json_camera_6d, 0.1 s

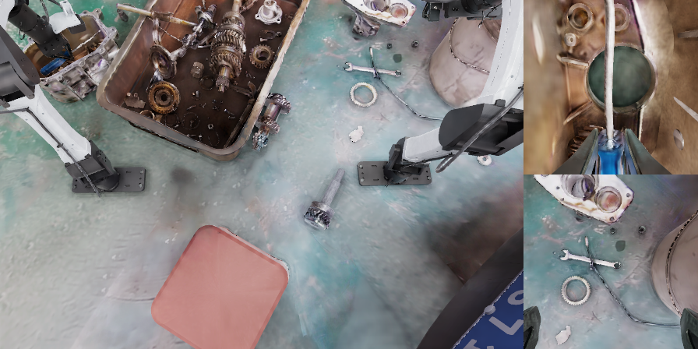R 406 -354 704, -1 -21 98, 100 -3 1, 98. L -557 -348 933, 10 19 98, 64 74 -21, 19. Camera 894, -1 -27 -96
{"right": {"position": [0.406, -0.354, 0.704], "rotation": [-0.028, -0.978, -0.206, 1.000, -0.030, 0.006], "gripper": 0.098}, "left": {"position": [-0.557, -0.348, 0.933], "rotation": [0.764, -0.643, 0.047, 0.637, 0.742, -0.208], "gripper": 0.019}}

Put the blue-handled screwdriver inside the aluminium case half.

{"right": {"position": [0.406, -0.354, 0.704], "rotation": [-0.028, -0.978, -0.207, 1.000, -0.030, 0.006], "gripper": 0.098}, "left": {"position": [-0.553, -0.334, 0.956], "rotation": [0.758, -0.650, 0.057, 0.644, 0.729, -0.232], "gripper": 0.008}}
